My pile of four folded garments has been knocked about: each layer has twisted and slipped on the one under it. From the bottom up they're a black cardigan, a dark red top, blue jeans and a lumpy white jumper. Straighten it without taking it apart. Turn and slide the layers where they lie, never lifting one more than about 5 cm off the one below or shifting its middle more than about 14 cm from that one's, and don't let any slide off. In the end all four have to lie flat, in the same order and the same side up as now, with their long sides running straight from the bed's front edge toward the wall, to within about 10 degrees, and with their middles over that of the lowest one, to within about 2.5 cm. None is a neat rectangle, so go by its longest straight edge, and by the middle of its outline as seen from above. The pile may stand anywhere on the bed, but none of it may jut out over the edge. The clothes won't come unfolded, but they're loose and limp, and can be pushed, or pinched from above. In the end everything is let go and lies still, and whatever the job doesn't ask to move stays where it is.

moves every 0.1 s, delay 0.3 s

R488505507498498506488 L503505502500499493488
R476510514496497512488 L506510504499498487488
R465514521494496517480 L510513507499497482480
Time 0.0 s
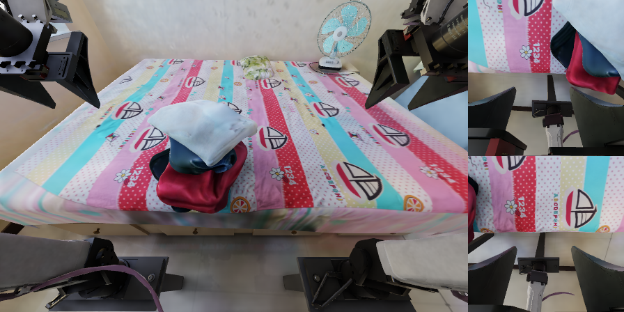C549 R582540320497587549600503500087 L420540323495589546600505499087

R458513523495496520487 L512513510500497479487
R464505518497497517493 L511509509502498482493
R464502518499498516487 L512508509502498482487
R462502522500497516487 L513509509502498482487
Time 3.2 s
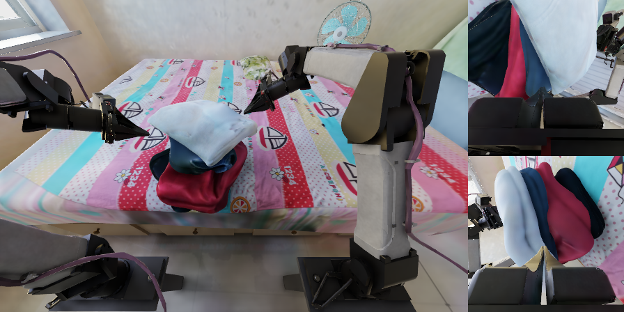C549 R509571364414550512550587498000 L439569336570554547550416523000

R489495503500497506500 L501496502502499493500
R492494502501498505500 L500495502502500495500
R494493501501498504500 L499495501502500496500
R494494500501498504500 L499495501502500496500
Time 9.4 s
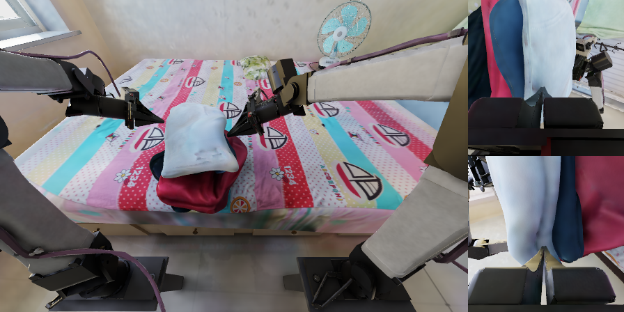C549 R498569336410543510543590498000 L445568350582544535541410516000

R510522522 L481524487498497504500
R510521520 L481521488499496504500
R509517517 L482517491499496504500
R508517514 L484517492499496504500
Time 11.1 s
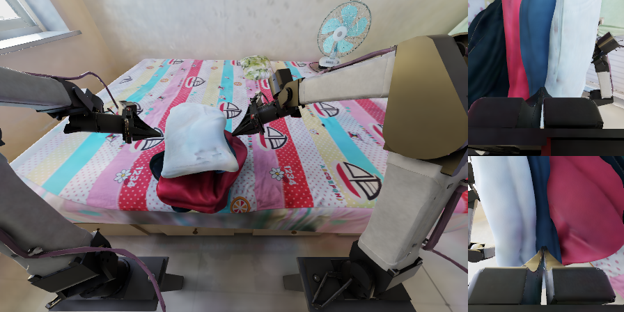C549 R500580345410543508543590498000 L441578345582544536541410516000

R500498501 L498501500
hold
hold
hold
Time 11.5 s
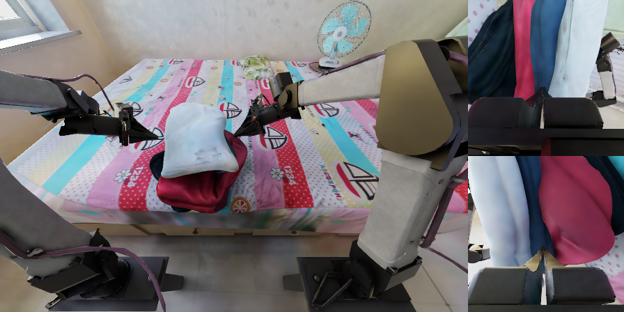C549 R501581346410543508543590500000 L439579344580547537544412517000

hold
R492502497 L507503503
R483504494 L514506505
R478505489 L522505503
R476508481495501498500 L527503500495500497500
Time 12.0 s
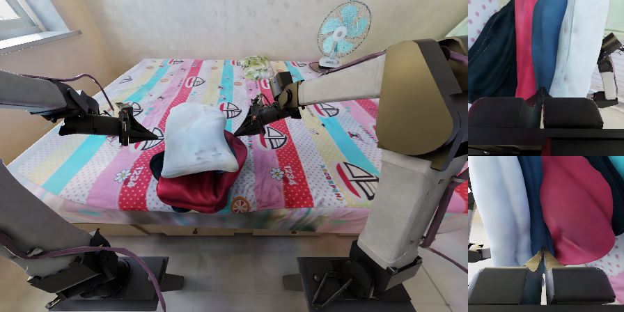C549 R501580346410542509543590501000 L439580345579547539545412515000

R484510477493502497500 L524500497495500497500
R492507478494503497500 L519499496494500497500
R496505477495505496500 L514500496495503498500
R496504474495506496500 L512501497496506499500
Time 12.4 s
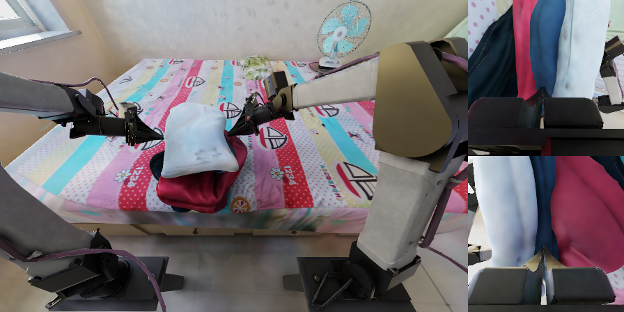C549 R495581345409540509540592504000 L443581346579547540545412513000

R497503468494507497500 L512501496497508499500
R497502463494507498500 L511500501501510500500
R497502460493507498500 L511503502502511500500
R496501459493507498500 L512504502502512500500
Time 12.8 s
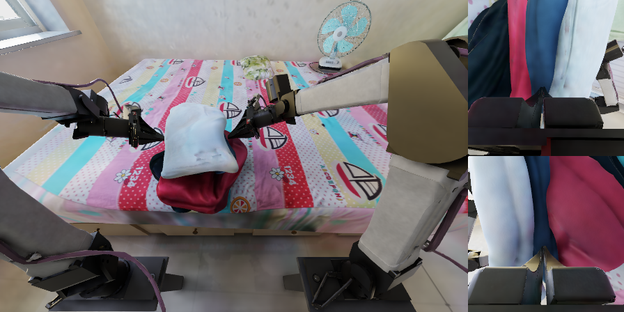C549 R496581343410541517542591502000 L446580344580547536544412517000

R496501458493507499500 L514504501502512499500
R495502457493506500500 L516504500501512499500
R494502463492503500500 L515505500500510498500
R493502465492502500500 L517505499500510498500
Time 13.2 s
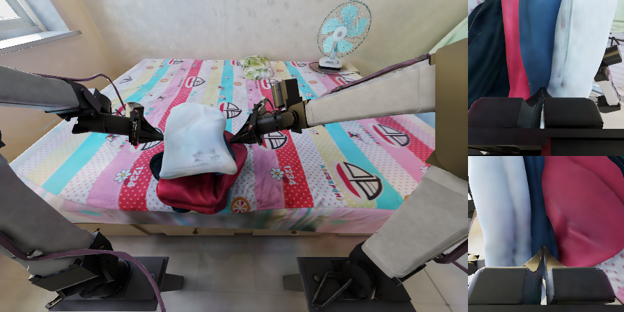C549 R498581337413542527543590498000 L447580343582548531547413512000

R493502466493501501500 L518505499499510497500
R493502464494500501500 L519505498498510497500
R493502467494499501500 L519506498498509497500
R493502468494499501500 L518506498498509497500
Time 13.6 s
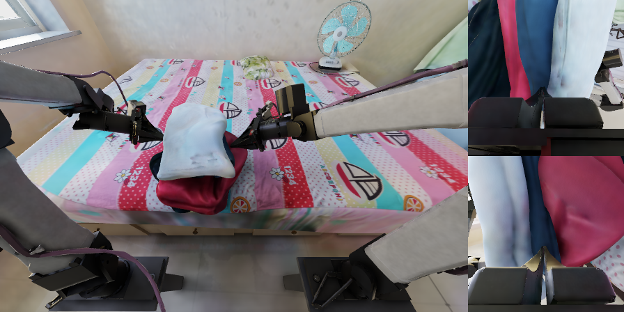C549 R499581333416542533543590494000 L447580343583549527548413508000

R494502468494499501500 L517506498497509497500
R495502468495499501500 L517506499497509497500
R495502469495499501500 L516506499497509497500
R495502472495499501500 L516506500497508497500
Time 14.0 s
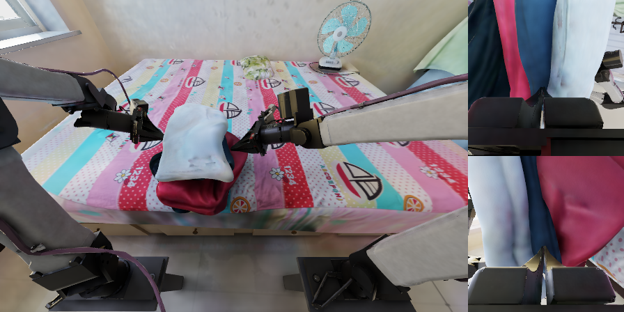C549 R499581330417543536543590491000 L448580342584549524549413505000

R494502475495498501500 L515507500498507497500
R494502477496497501500 L515506500498506497500
R494503478496497501500 L515506499497505497500
R494502478496496501500 L514506499497505497500
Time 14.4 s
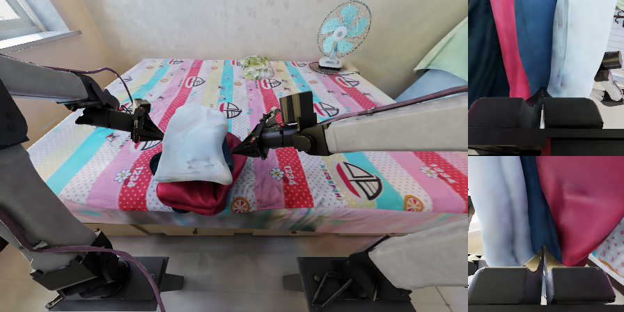C549 R499581327418543538542590489000 L448580342585549521549413503000

R494502481496496501500 L514506498497504497500
R495502487497496501500 L513506498497504497500
R496502489497497500500 L513506498496504497500
R497501492498497500500 L513506498496504497500
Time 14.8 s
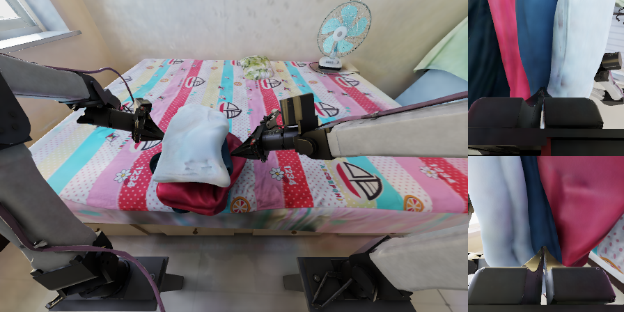C549 R499581325418543538542590489000 L449580343585548520549413502000

R497501493498497500500 L512505498497504497500
R497501494 L512505498497503498500
R498501495 L512505497497503498500
R498500495 L512505497497503498500
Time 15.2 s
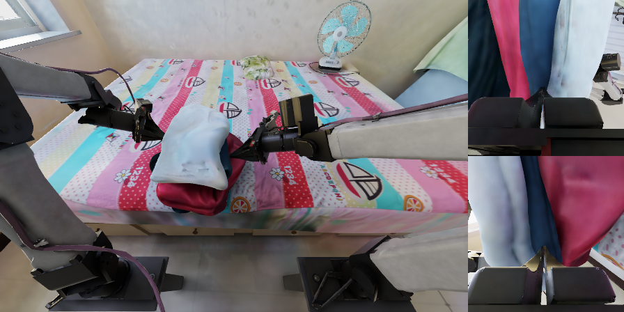C549 R498581323418544537542590488000 L449580343586548519548412502000

R498500495 L512505497496503498500
R498500496 L512505497496503498500
R498500496 L512505497496503498500
R498500496 L511505497497503498500
R498500496 L511505497497503498500
R498500497 L511505497497503498500
R498500497 L511505497497503498500
R498500497 L511505497497503498500
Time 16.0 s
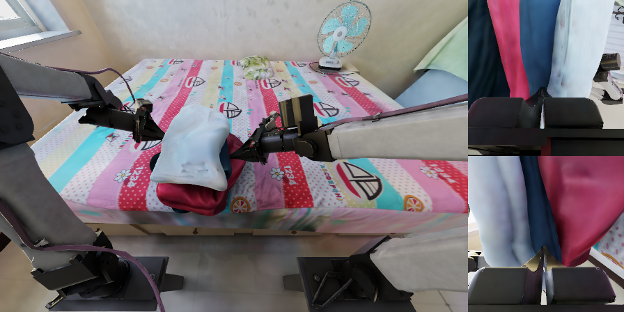C549 R498581322418544536542590487000 L449580343586548519548412502000

R498500497 L511505497497503498500
R498500497 L511505497497503498500
R498500498 L511505497497503498500
R498500498 L511505497497503498500
R498500498 L511505497497503498500
R498500498 L511505497497503498500
R498500498 L511505497497503498500
R498500498 L511505497497503498500
R498500492 L514506499497503498500
R497500488 L517506500497503498500
R497500485 L519506499496503498500
R498500491 L518507497495503498500
R500499496 L517506496494502498500
R501498498 L517507496494502498500
R502498498502503500500 L518507496494502498500
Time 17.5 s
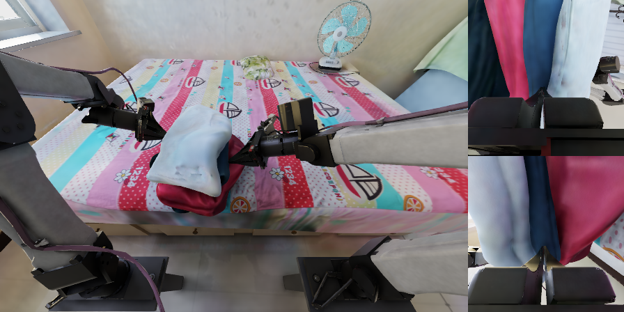C549 R497582317416544532543590488000 L451580344586547519548412500000

R503498498502503500500 L518506495494502498500
R504498501502504500500 L517506494494502498500
R504498506502505500500 L514507493494502499500
R504498510503505500500 L512507493494502499500
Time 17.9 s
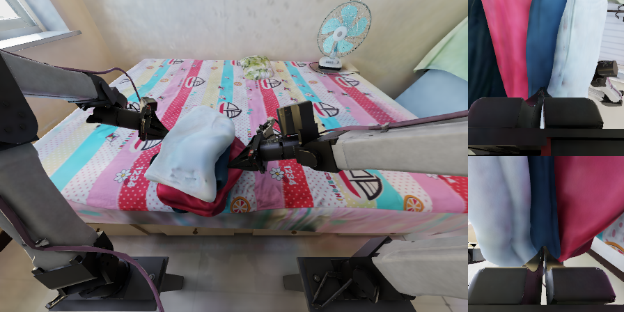C549 R496582313415544530542590487000 L453580345586547519548412500000

R504498512503505500500 L511507492495502499500
R504497513503505500500 L510507492495502499500
R504497513503505499500 L510507492495502499500
R504497513503505499500 L510506492495502499500
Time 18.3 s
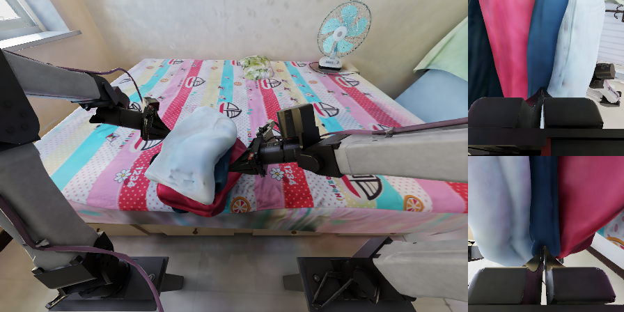C549 R496582311415544529542590487000 L454580345587546519547412501000

R504497513503505499500 L510506492495502499500
R504497512503505499500 L510506492495502499500
R504497512503505499500 L510506492495502499500
R503497510503504500500 L510506492495502499500
R502497509503504500500 L510506492495502499500
R502497508502503500500 L510506492495502499500
R502498508502503500500 L510507492495502499500
R502498508502503500500 L510506492495502499500
R502498507502503500500 L510506492494502499500
R502499507502503499500 L510506492494502499500
R502499507501503499500 L510506492495502500500
R502499506501503499500 L510506492495502500500
R502499505 L510506492495502499500
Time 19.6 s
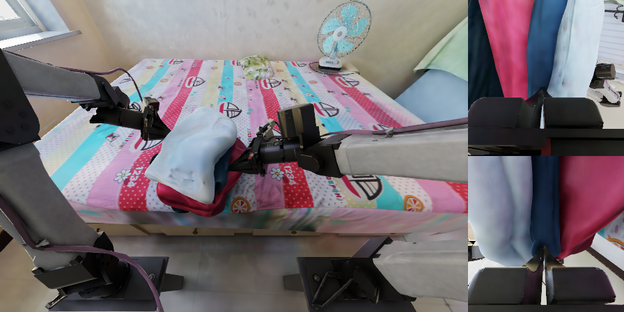C549 R496581312415543530542590488000 L454580346587546519547412500000

R499499498 L510506492495502499500
R497498494499496501500 L510506492495502500500
R497498494499496501500 L510506492495502500500
R498499494498496501500 L510506492495502499500
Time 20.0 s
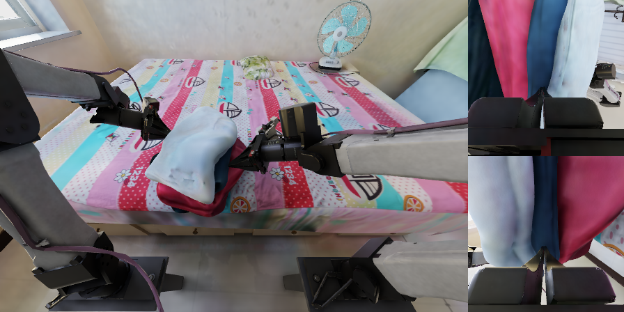C549 R497582315418544536543590488000 L454580346587546519547412500000

R498499494499497501500 L510506492495502499500
R498499495499497501500 L510506492495502499500
R498499495499497501500 L510506492495502499500
R498499495499497501500 L510506492495502499500
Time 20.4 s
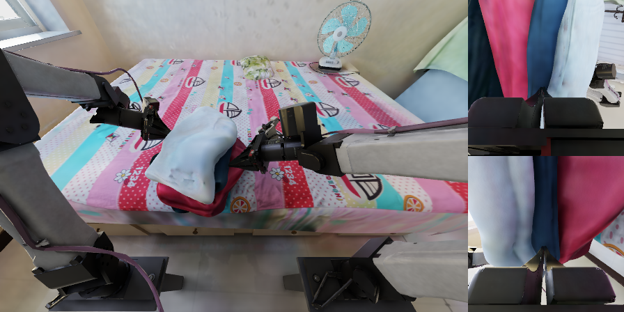C549 R497582315418544536543589487000 L454580346587546519547412500000

R498499495500497501500 L510506492495502499500
R498500496 L510506492495502500500
R499500498 L510506492495502499500
R499500498 L510506492495502499500
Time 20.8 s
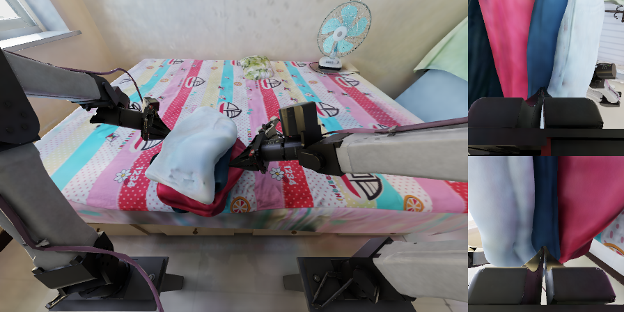C549 R498581315417544535542590487000 L454580346587546519547412500000

L510506492495502500500
L510506492495502500500
L510506492495502499500
L510506492495502500500
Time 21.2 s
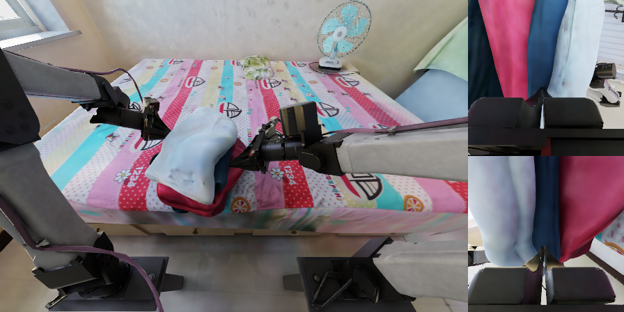C549 R497581315417544534542590488000 L454580346587546519547412500000

L509506492495502500500
L509506492495502499500
R505500500 L500503497495502500500
R509500500 L491500501495502500500
R517498499 L483499504497502500500
R524497498 L475499508
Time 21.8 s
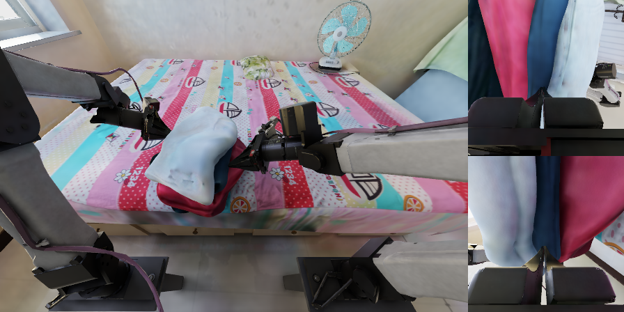C549 R497581314416544534542590488000 L454580345587546518547412501000

R531504505501503499500 L467503499503494504500
R534514509501504499500 L458508490502487508500
R528520506499503498500 L465508485499487508500
R526526506498503497500 L469504479498487509500
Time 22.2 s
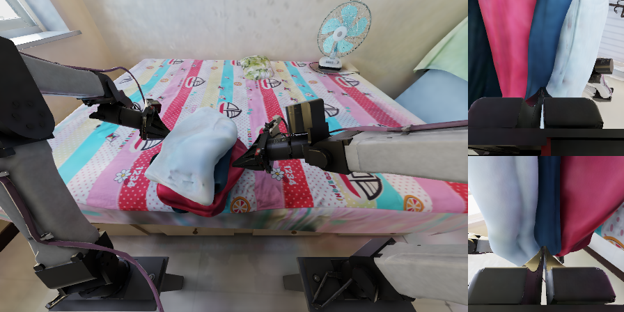C549 R502578314415541533540591489000 L452580344588546512546411505000

R526530510498502497500 L470506475498487509500
R527535512497503496500 L467508472496486509500
R523540513497503496500 L466513472495485509500
R519540514498503497500 L468518471496485510500
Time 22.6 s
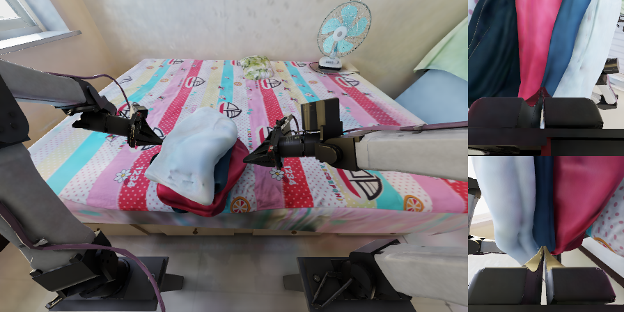C549 R510580318415540535539592490000 L443584338582552522551415511000

R517543515497503497500 L469520470495485509500
R516545514496504497500 L471523471495484509500
R513543513496504497500 L474525475495485509500
R512539511496504497500 L478523477495486508500
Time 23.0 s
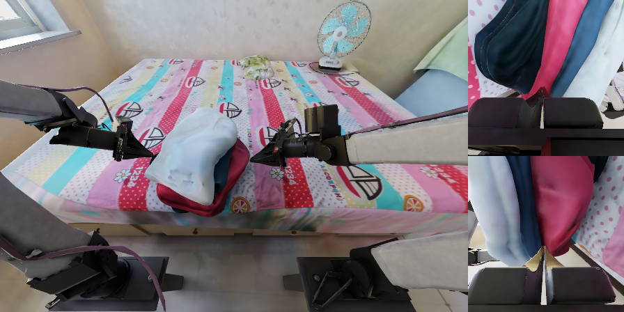C549 R515588324416540536539592490000 L435590329575559530555419522000

R511533507496504497500 L481517483495488507500
R511527507497504497500 L483514487496489506500
R510524506497504498500 L485512490496490506500
R510523506497504498500 L486512491496490505500
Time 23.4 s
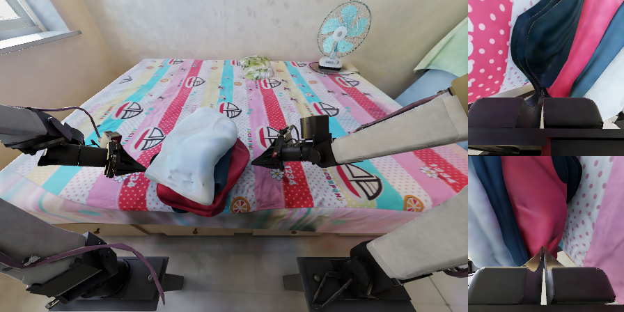C549 R516597328416541537539591488000 L429598322566565536558424531000

R510521505497504497500 L487510492497491505500
R509519505498504497500 L487508493497491504500
R509518506499504497500 L488506493497491504500
R509518506498504498500 L488506494498491504500
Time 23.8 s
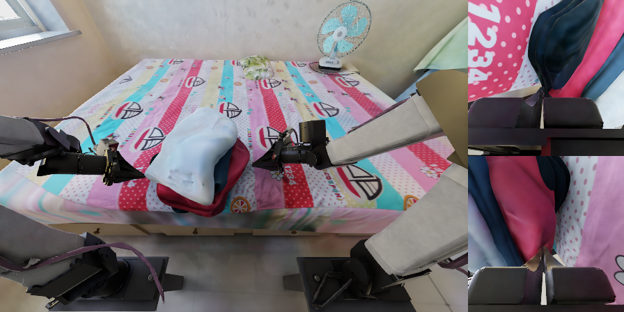C549 R517601329416541537539591487000 L427603320561569539559428535000

R510518505498504498500 L488506494498492504500
R509516505498504497500 L489505494498492503500
R508514504498503497500 L490503496498494503500
R508512504498503497500 L491500497499494503500
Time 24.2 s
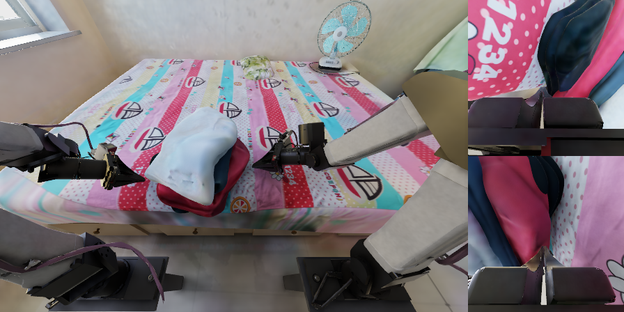C549 R518604330417541537539591488000 L426605319558571540559429539000

R508512503498503498500 L491499498499495502500
R508511503498504498500 L491499498499495502500
R507512502497504497500 L491499498499495502500
R507511502497504497500 L493499499499496502500
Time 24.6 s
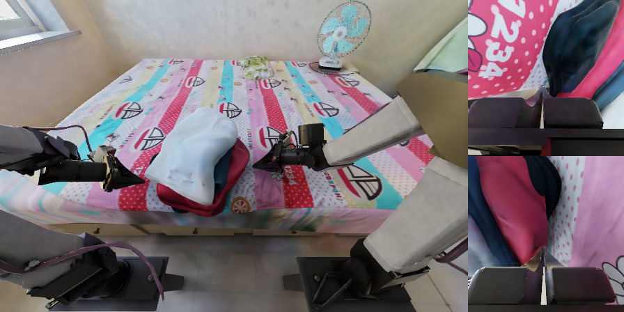C549 R518604331417540537539591488000 L426606318557572541559430540000

R506511502498504497500 L496500499
R505509502498503498500 L498501499
R504507501499502498500
R502504500
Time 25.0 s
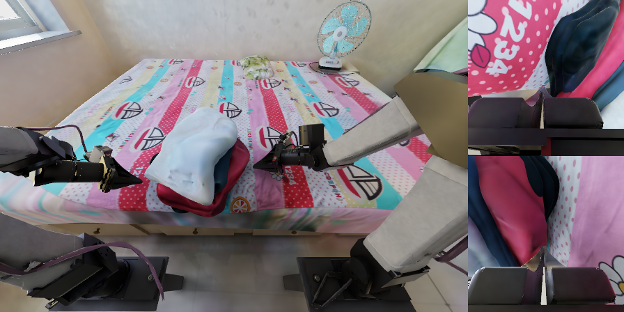C549 R519605331417541538539591487000 L423606318554573542559432543000

R501502499
hold
R500501498
R500501498
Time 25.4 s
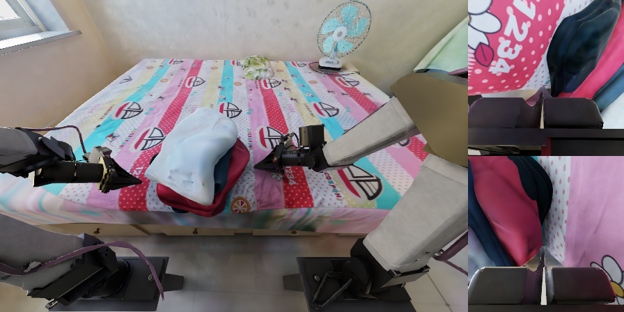C549 R520607332419543539540590485000 L423606318553573542559432544000

R500501498
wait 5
R489501510 L504502503
R479502521 L509504506
R476502527 L512504506
R473498529 L517504508
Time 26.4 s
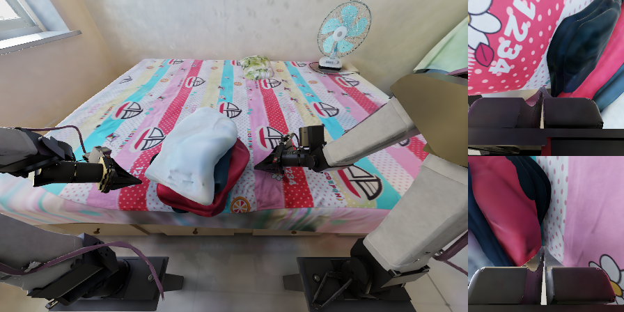C549 R520607332419543539541590485000 L423607318553573543559432543000

R474497528 L521504511
R476497525 L522504512
R479497521 L521504510497500498500
R485493527 L519502505497499498500
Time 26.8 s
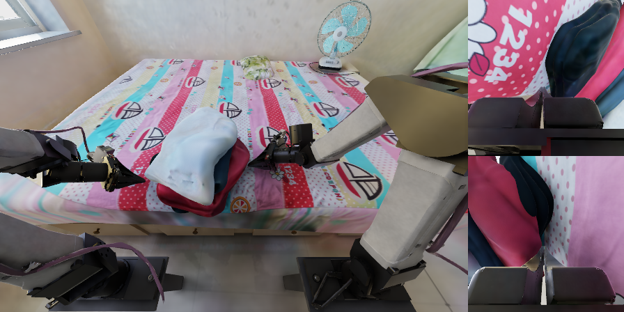C549 R513610338418544538542590486000 L426608321552573544560432542000

R488489534 L520501500497499498500
R490489537500501501500 L518499497497499498500
R490491537501500501500 L515499496
R489490542503500501500 L514500496
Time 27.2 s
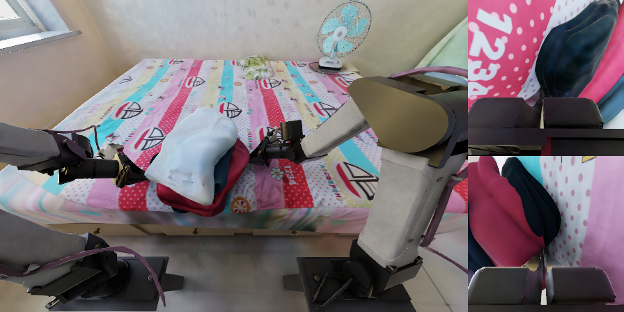C549 R509610345419544538542590485000 L431609324552573544559431543000

R489488544505500501500 L514500496
R488486544506500501500 L517499496
R487484543507499501500 L519498497
R486484542507499501500 L521497497
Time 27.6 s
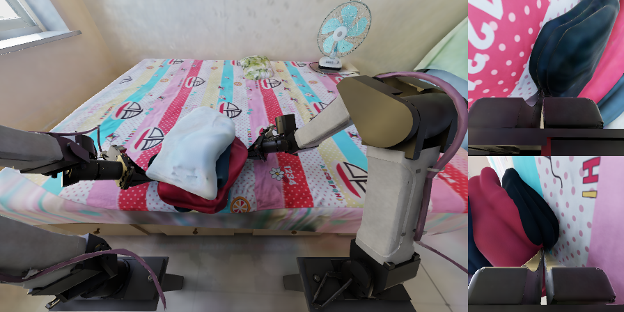C549 R507612351418546533542589480000 L433609322551574544559433545000

R486485541507499501500 L523496497499501497500
R485485540506499501500 L525496498499501496500
R484485538505499501500 L526495499499501495500
R482485536505498502500 L527495500499502495500
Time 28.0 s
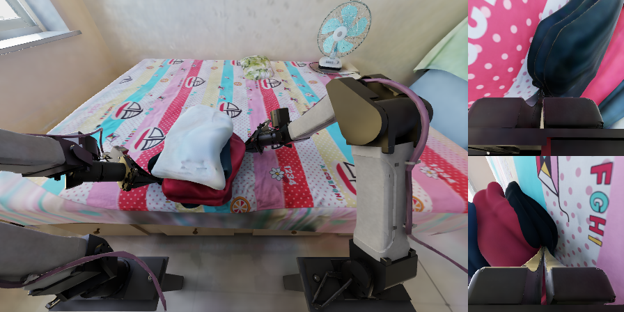C549 R504612362418546533542589482000 L436610321549575544560434545000

R480485535506498502500 L527494500500502495500
R478485533506497502500 L527494501500502495500
R476484530505497502500 L527494502500502494500
R473484528505497502500 L527493503500502494500
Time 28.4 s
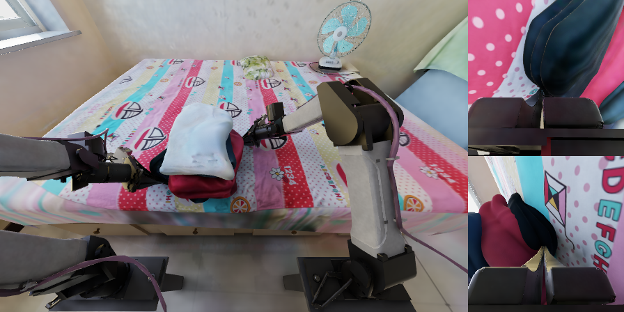C549 R502612372418546533543589483000 L440610320547576545560435546000

R472484524504496502500 L525493504500502495500
R473484518504496503500 L521492505501502496500
R473483514505496503500 L519492506501501496500
R473483510504496503500 L517492507502501497500
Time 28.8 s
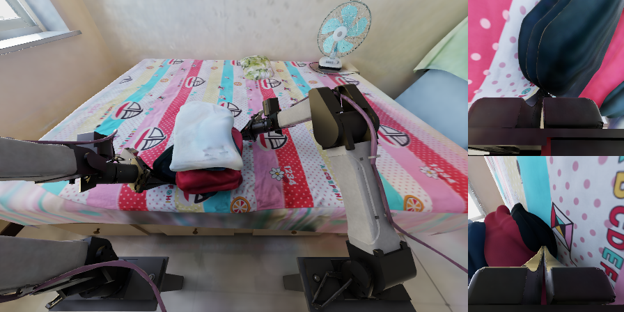C549 R500613380418547533544588483000 L446610320549576544559435547000

R474483508503496503500 L516493507502501497500
R474483507503496503500 L515492508502502498500
R473483505503496503500 L514492508502502498500
R473483505503496503500 L514492508503502498500
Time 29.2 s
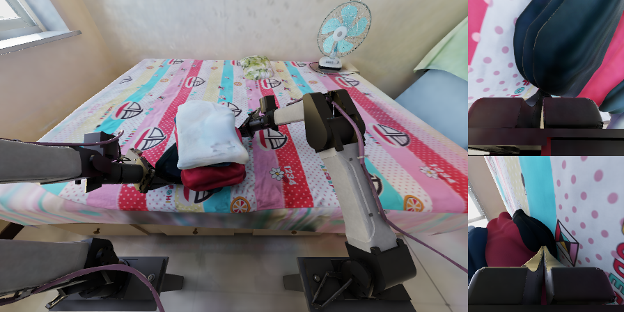C549 R498613385418546533544589484000 L449610320549576543558435548000

R473484505503496503500 L514492509503502498500
R474484502503496503500 L512493508503502498500
R475483499502496503500 L510493508503502498500
R477483496502496503500 L508493508503502499500
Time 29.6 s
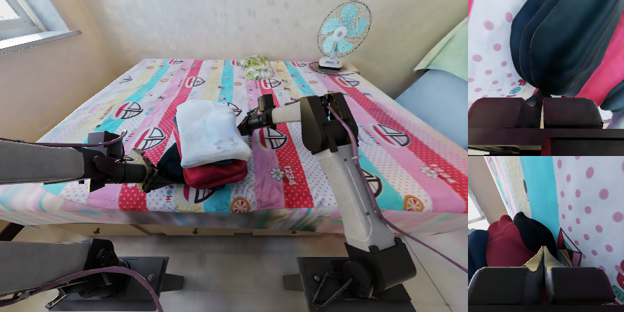C549 R496613388418546533544589485000 L451610320549576543558435549000

R477483496502495503500 L507493507503502499500
R477483496502495503500 L507493508503502499500
R477483496502495504500 L507493508503502499500
R479484495502495504500 L506493508503502499500
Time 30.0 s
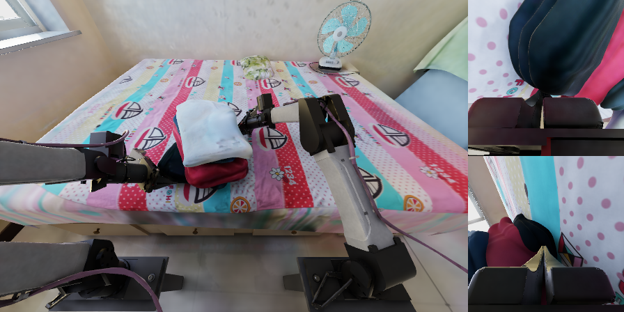C549 R496614389418547533544588485000 L452610320550575543558434549000

R482485492501495504500 L504493508503502499500
R484486491500495504500 L503493508503501499500
R485488490499495504500 L503493508503501499500
R486489490499495504500 L503493508503501499500
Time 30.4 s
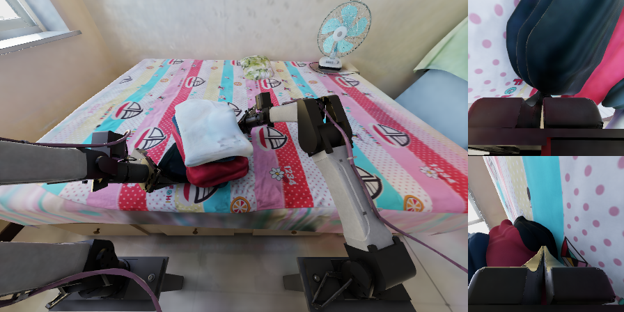C549 R494613390419547535545588487000 L453610320550576542558435548000

R487489489499495504500 L502493508503501499500
R487490489499495504500 L502493508503501498500
R487490489499495504500 L502493508503501498500
R488490489499495504500 L502493508503501499500
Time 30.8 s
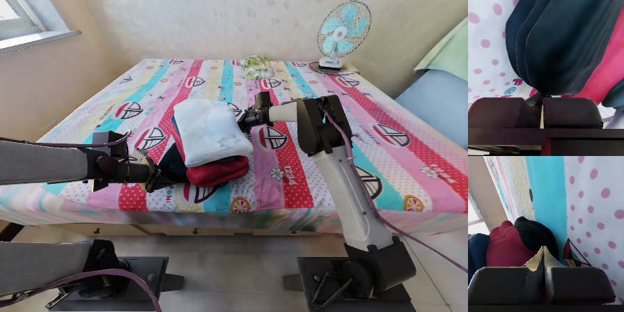C549 R494612391419547536545588487000 L453610320550576542558435549000

R488490488498494504500 L502493508503501498500
R488490488498494504500 L502493508503501498500
R488490489499494504500 L502493508503501499500
R488490489499495504500 L502493508503501498500
R488490488498495504500 L502493508503501498500
R488491488498495504500 L502493508503501498500
R488491488498495504500 L502493508503501498500
R484491487498494504500 L505493508503501498500
R480491486498494504500 L508493508503501498500
R479490486499494504500 L508493507503501498500
R478491484498494505500 L508493507503501498500
R480491483497493505500 L507492507503501498500
R481492481497493505500 L507492506503502498500
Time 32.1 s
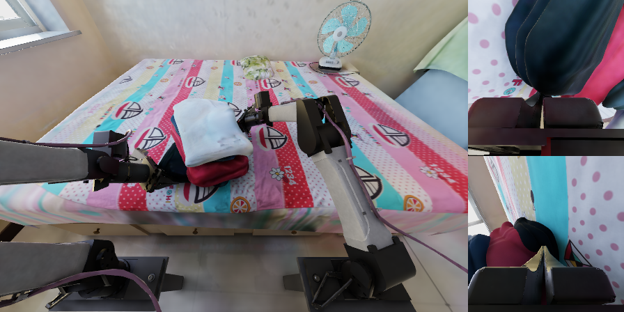C549 R493612392420547537546588488000 L453610320549576542558435549000

R495495487496492505500 L502495500503502498500
R508499494496492505500 L499498493504502498500
R522495491497492505500 L492492486504502498500
R535490489498493505500 L487485479502502498500
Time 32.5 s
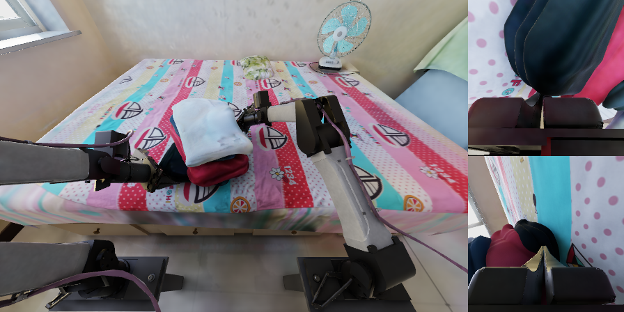C549 R492612393420547539546588488000 L454610320549576542558435549000

R537489490499494504500 L486490478
R543487489499497502500 L479494492501505497500
R550483493 L471496503503508495500
R547484498503503498500 L474497507503508496500
